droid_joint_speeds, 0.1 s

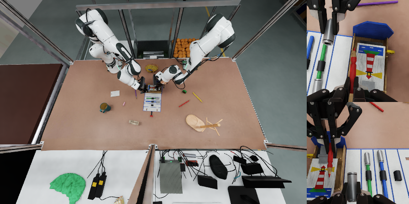R joints 48 15 -2 -129 77 156 -109, 402 -52 131, 3 61 -79, 100 -5 0, 17. L joints 8 27 -56 -132 12 161 33, 358 44 121, -5 -40 -91, -100 -4 7, 10. Camera 859 38 1039, -33 -2 -94, 0 100 -2

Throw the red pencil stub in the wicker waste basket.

[-0.01, -0.02, 0.00, -0.01, 0.01, -0.03, -0.01, 1.00, -0.49, -0.22, 0.19, 0.01, -0.01, -0.31, -0.68, 1.00]
